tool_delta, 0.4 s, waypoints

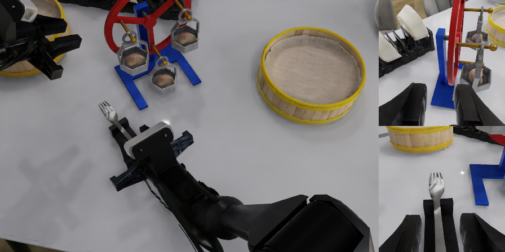R -102 679 366, -58 30 76, 80 1 60, 31. L -211 527 487, 64 45 62, 65 10 -75, 23. Camera 734, 0 86 50, 100 0 0

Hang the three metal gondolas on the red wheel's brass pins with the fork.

R564500450502515499501 L500500500500500500501
